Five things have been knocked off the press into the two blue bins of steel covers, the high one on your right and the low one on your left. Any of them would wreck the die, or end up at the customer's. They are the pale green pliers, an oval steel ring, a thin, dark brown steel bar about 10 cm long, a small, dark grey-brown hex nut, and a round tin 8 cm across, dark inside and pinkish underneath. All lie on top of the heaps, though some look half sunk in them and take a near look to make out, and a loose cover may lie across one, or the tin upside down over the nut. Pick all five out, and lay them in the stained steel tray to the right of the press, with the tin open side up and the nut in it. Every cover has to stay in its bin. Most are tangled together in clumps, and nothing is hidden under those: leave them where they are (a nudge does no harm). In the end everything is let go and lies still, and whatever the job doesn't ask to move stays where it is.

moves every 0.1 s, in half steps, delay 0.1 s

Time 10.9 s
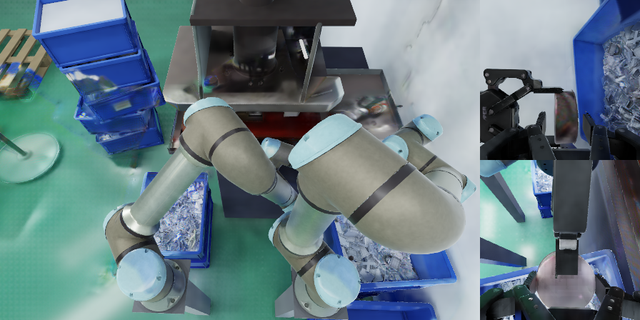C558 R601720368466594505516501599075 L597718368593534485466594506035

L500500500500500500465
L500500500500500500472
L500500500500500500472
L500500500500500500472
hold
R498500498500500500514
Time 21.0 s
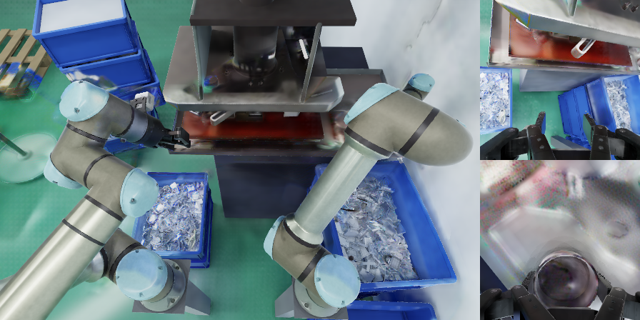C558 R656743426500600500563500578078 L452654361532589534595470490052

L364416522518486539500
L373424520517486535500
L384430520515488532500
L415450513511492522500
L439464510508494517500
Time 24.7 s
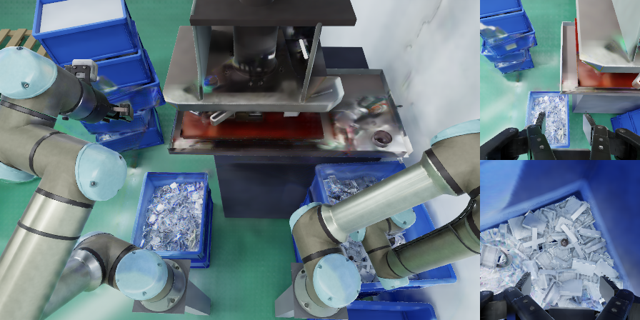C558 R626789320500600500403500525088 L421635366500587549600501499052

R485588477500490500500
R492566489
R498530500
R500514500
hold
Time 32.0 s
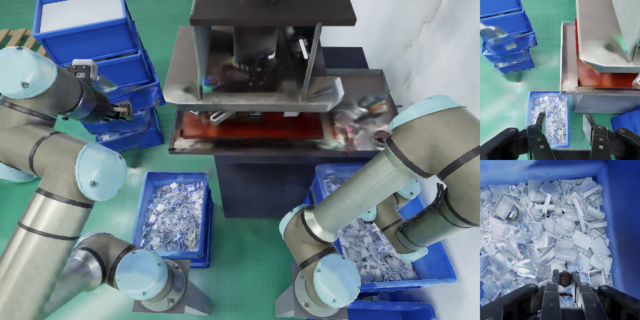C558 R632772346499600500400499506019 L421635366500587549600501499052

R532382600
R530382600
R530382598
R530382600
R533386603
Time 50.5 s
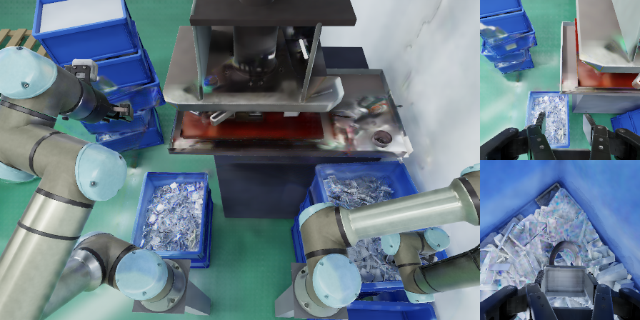C558 R660808317500600501443500418055 L421635366500587549600501499052

R398498582
R408502570
R442514544
R466526525
R491528508
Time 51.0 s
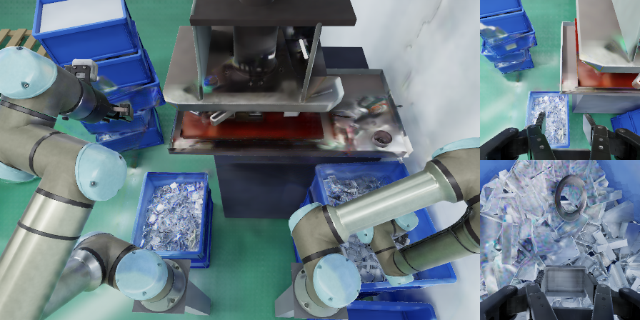C558 R643809331500600501443500418055 L421635366500587549600501499052

R499520504
R502514502
R502510500
R500508500
R502506500
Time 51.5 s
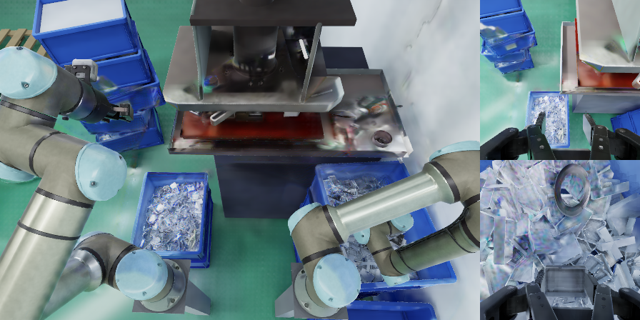C558 R642813331500600501443500418055 L421635366500587549600501499052

R502504500
hold
hold
hold
R502498500500500500514
R502498502500500500514
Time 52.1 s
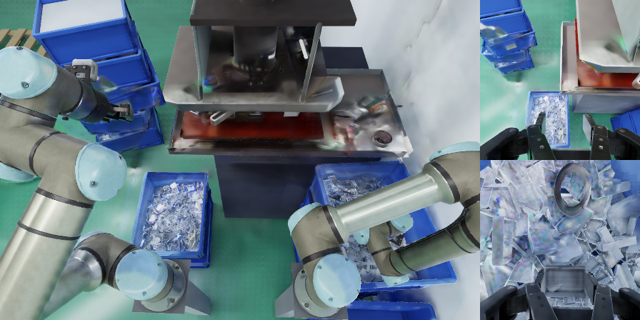C558 R642814331500600501443500418055 L421635366500587549600501499052

R507478496500500500514
R514460491500500500509
R549458461500504500500
R581472435500508500500
R604484418500510500500
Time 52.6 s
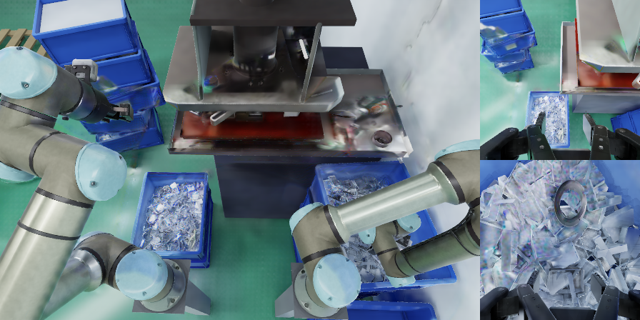C558 R648808327500600500442500419069 L421635366500587549600501499052

R600488420500508500500
R578492441500506500500
R555492458
R525496483
R513498491
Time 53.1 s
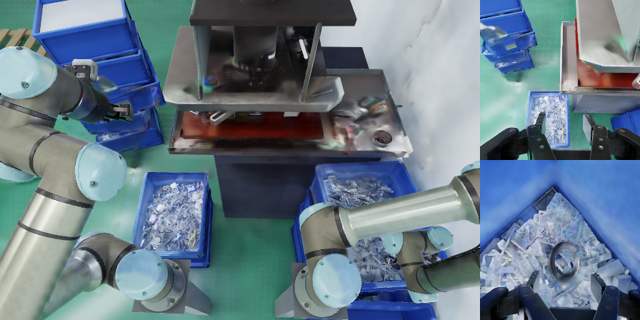C558 R666806313500600501438500422069 L421635366500587549600501499052

R500500500
hold
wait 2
R500514500500500500509
R500528498500498500509
R502548498500496500508
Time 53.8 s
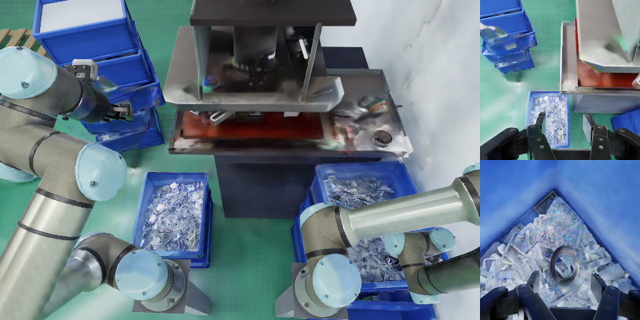C558 R666807313500600501438500422073 L421635366500587549600501499052

R502554498500494500500
R502548498
R500536498
R500522500
R500518500
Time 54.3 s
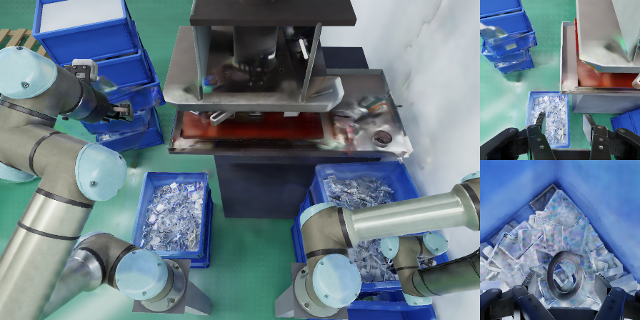C558 R666817312500600501440500420077 L421635366500587549600501499052

R502512500
R502510500
R502508500
R500506500
R500506500
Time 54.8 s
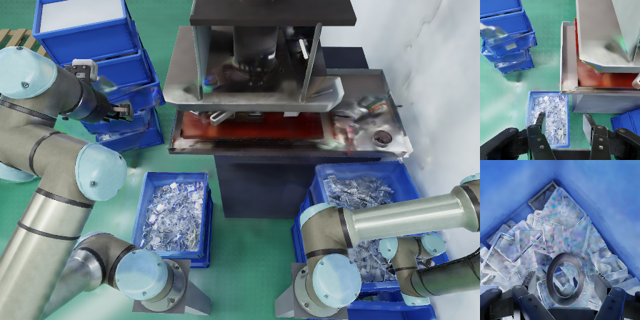C558 R666819312500600501440500420077 L421635366500587549600501499052

R500504500
R500504500
hold
hold
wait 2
R502500500500500500460
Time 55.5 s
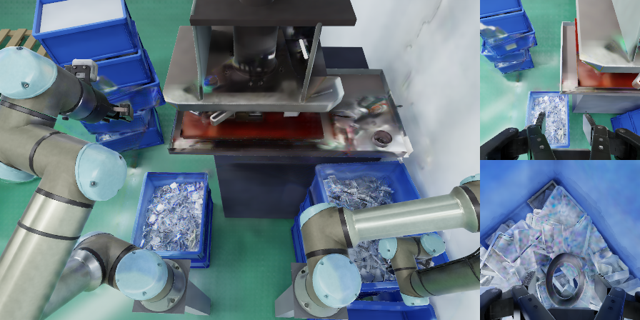C558 R666820312500600501440500420077 L421635366500587549600501499052

R502500500500500500460
R502500500500500500460
R500500500500500500460
R500500500500500500460
R500500500500500500460
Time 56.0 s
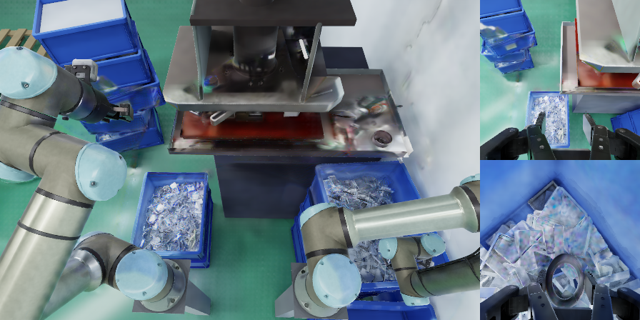C558 R667820312500600501440500420052 L421635366500587549600501499052

R500480500500500500460
R500460500
R497420515500504500490
R494398530500506500490
R488382562500516500490
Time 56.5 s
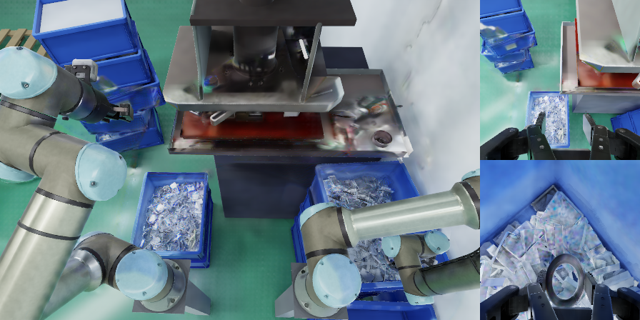C558 R666811314499600500439500421052 L421635366500587549600501499052

R486382580500522498490
R481384598500526498490
R481386598500526498490
R479388598500526500490
R479388598500526500490
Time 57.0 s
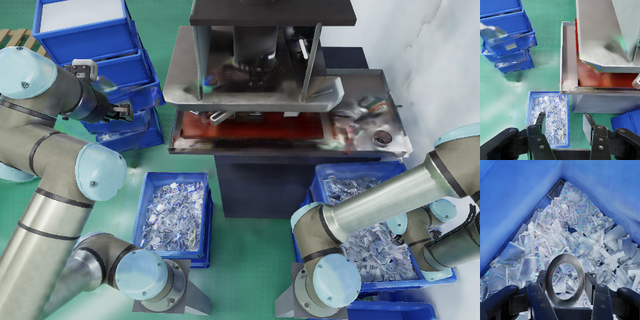C558 R662785333500600500426500433052 L421635366500587549600501499052

R481386600500526500490
R481388600500526500490
R481386600500526498490
R479388600500526498490
R480386602502526498490
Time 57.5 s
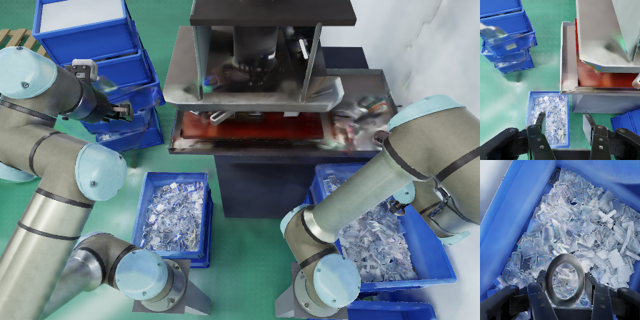C558 R657760355500600500413500450052 L421635366500587549600501499052

R479386600502526500490
R478390604502526500490
R477396609500528500490
R475412619500528500490
R473422626500528500490
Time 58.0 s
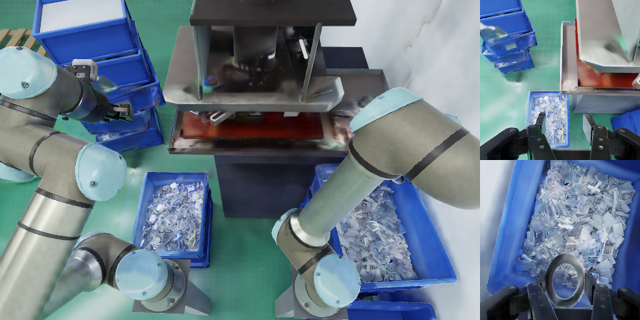C558 R652733382500600500404500472052 L421635366500587549600501499052

R470442635500528500490
R467456639500530500490
R466478644500528500490
R466488644500526498490
R464500646500526500490
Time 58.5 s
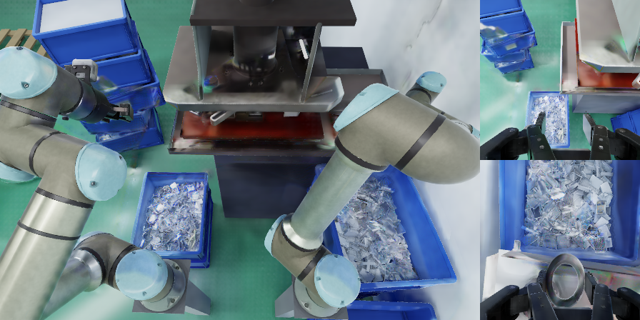C558 R645724414500600500400500494052 L421635366500587549600501499052

R464502646500526500490
R468532633500524500490
R472556622500520500490
R483586579500512500490
R493592548
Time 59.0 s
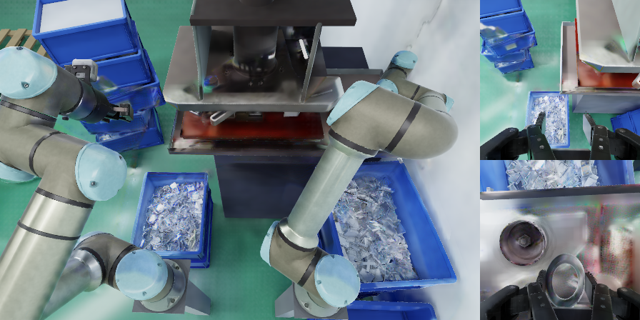C558 R638732443500600500401500512052 L421635366500587549600501499052

R499576516
R498554511
R499526506
R499520504
R498508502
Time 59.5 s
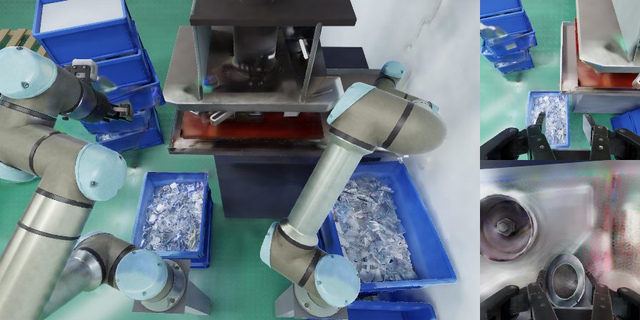C558 R639744445500600500401500512052 L421635366500587549600501499052

R498506502
hold
hold
hold
hold
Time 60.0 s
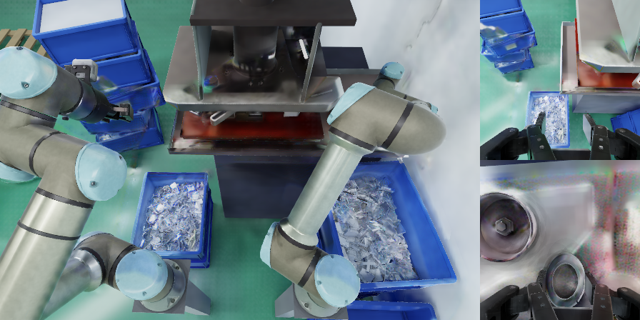C558 R638745445500600500401500512052 L421635366500587549600501499052

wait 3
R500498500500500500514
R500498500500500500514
R500476498500500500514
R500456498500500500509
R497412486501514506500
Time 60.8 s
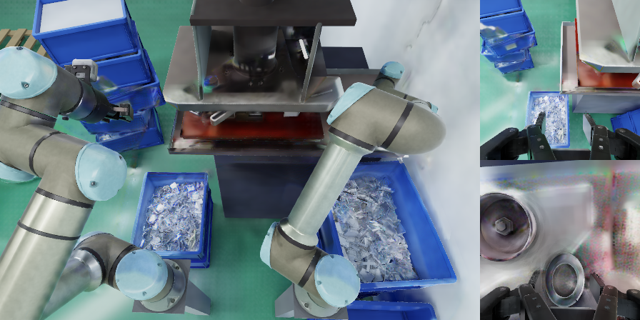C558 R638743445500600500401500512066 L421635366500587549600501499052

R497388476502528512500
R467404437506544519500
R436442407506550521500
R408482380507554523500
R407494382504552522500
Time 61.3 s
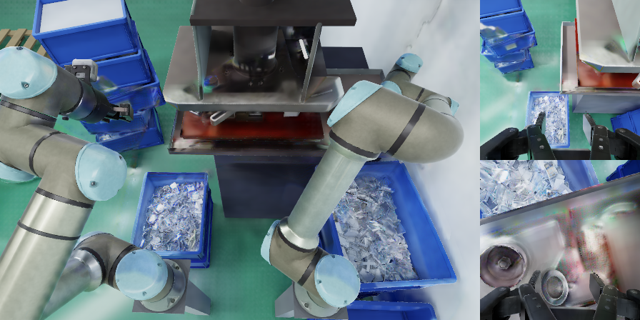C558 R630726432489599505409488539066 L421635366500587549600501499052

R404506379504550522500
R404504381504550522500
R402508381506550521500
R399510386507552523500
R395524393507554523500
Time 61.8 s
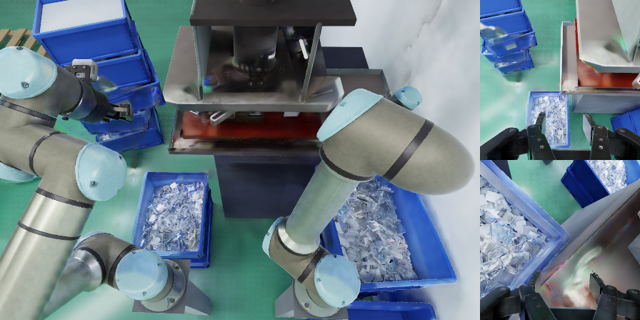C558 R608727405476596516435472570066 L421635366500587549600501499052

R390536402507554523500
R385556417502530512500
R383566428498506502500
R383582446495488495500
R385590456494488493500
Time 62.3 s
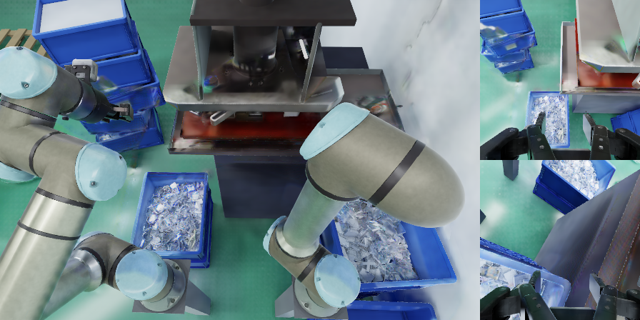C558 R579740384471593524456465583066 L421635366500587549600501499052

R385600468494486493500
R387604474494486493500
R387608476493486493500
R387608478493486493500
R387606478493486493500
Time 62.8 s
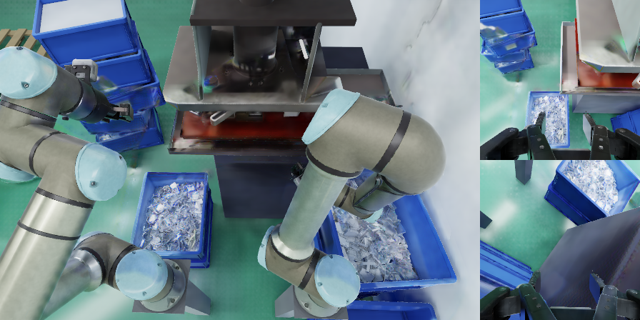C558 R556762378474595517446471579066 L421635366500587549600501499052

R387606478494486493500
R387604478494486493500
R387606478494486493500
R386604480494486493500
R386606480494486493500
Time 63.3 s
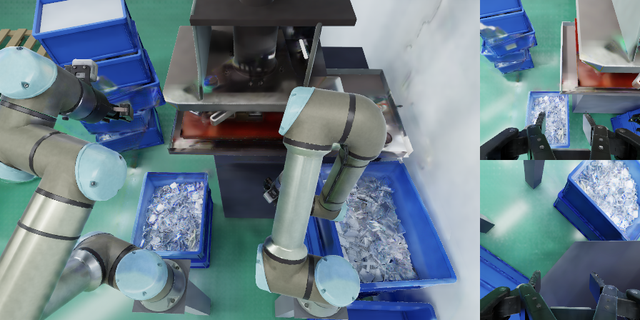C558 R530786374478597510436478574066 L421635366500587549600501499052

R386604480494486493500
R388604480494486493500
R386602482494482493500
R386602482494478493500
R386602480493474493500
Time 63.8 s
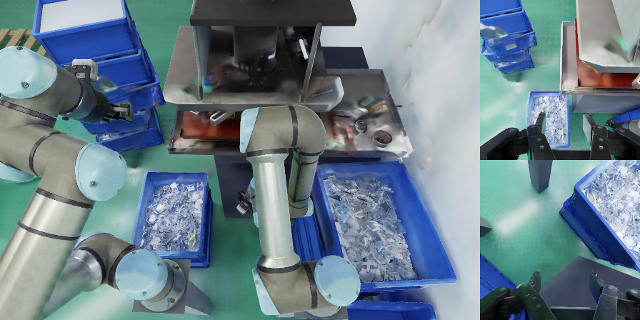C558 R504810370483598504426485566066 L421635366500587549600501499052

R386602480493472493500
R384602483493470493500
R384602483493470493500
R384600483493470493500
R386600482493470493500
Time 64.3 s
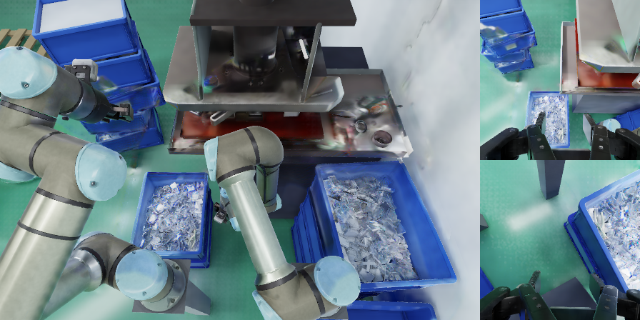C558 R477833366488599495412492548066 L421635366500587549600501499052

R395592485494472493500
R403584487494474493500
R431560492497482495500
R451544492497488496500
R480520494498494498500
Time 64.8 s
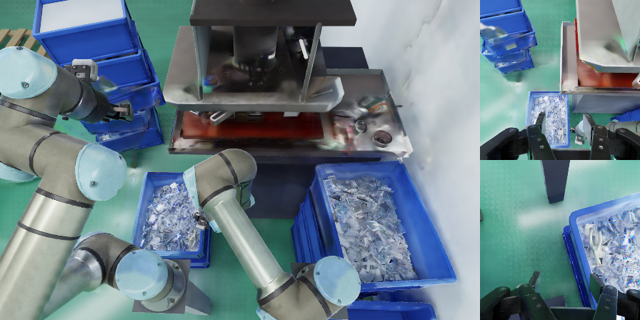C558 R455853364495599489404498530066 L421635366500587549600501499052

R491508496
hold
hold
hold
R484512501500498498494
R467524499497498496494
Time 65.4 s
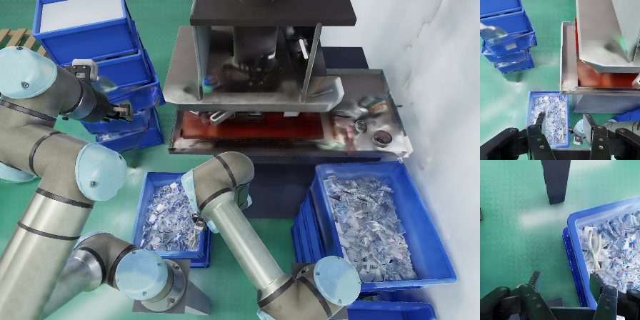C558 R453854363496599488404499528066 L421635366500587549600501499052

R434550497494494493495
R416566490492492489500
R392582491493490487500
R387588488491490486500
R402592487493492487500
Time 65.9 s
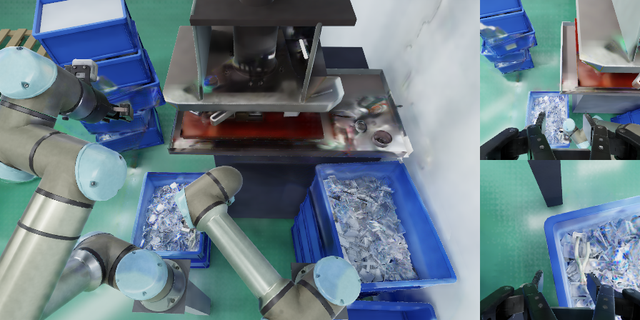C558 R433869363504599483403508522060 L421635366500587549600501499052

R424592487494492489500
R462576485497496495500
R485560487
R502530491
R501514496
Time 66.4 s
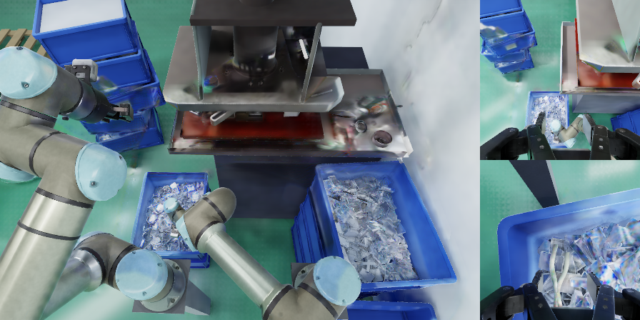C558 R423883361509598481403513519060 L421635366500587549600501499052

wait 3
R502502498
hold
R499520494502502502516
R498538490505506503516
R497560484507512505515
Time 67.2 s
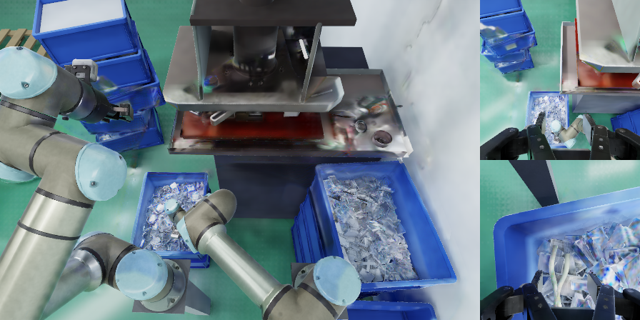C558 R423886360509598481403512519067 L421635366500587549600501499052

R499566484507514507500
R499558486507510505500
R500544492505504503500
R499522496
R502512500
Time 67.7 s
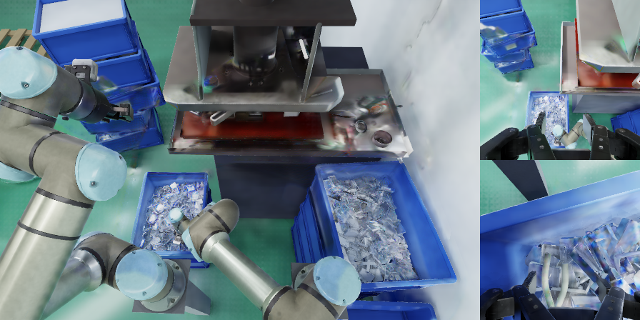C558 R423898357504599486404508527076 L421635366500587549600501499052

R500504500
R500504500
R500504500
R500504500
R500506500
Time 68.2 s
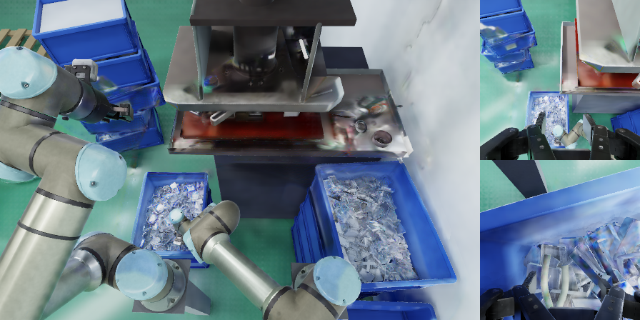C558 R423900357504599486404508527076 L421635366500587549600501499052

R500504500
R502504500
R502504500
R502504500
hold
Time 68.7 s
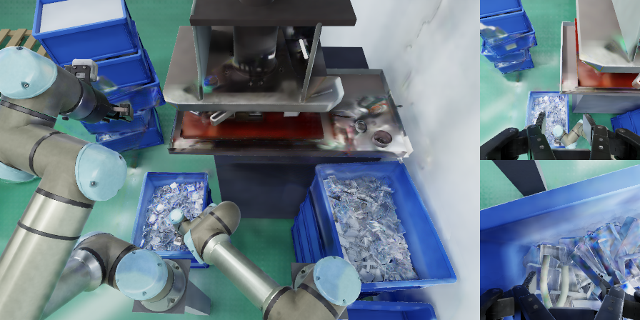C558 R423900357504599486404508527076 L421635366500587549600501499052

hold
hold
R502500500500500498460
R502500498500500498460
R500500498500500500460
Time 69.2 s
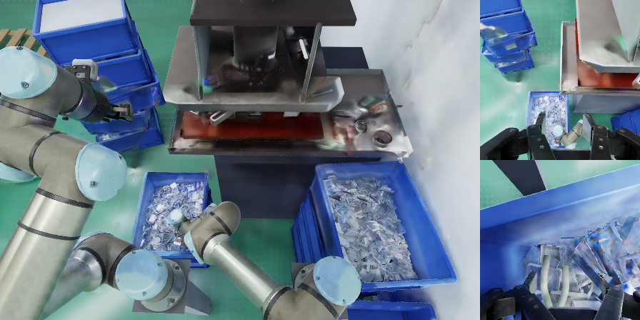C558 R423901357505599486404508527067 L421635366500587549600501499052

R496500501500500502460
R498500500500500500460
R498498502500500500460
R500500500500500500460
R498500500500500500460
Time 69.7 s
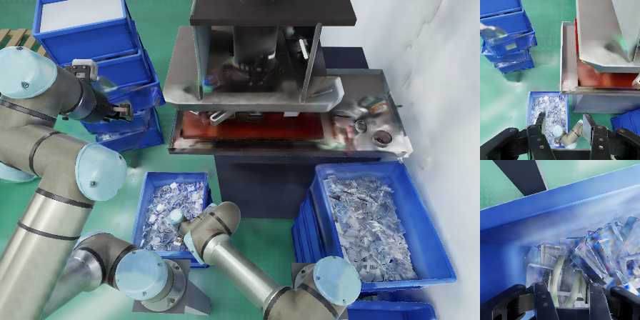C558 R423901357504599486404508527041 L421635366500587549600501499052

hold
hold
hold
hold
R500478502
R501454506
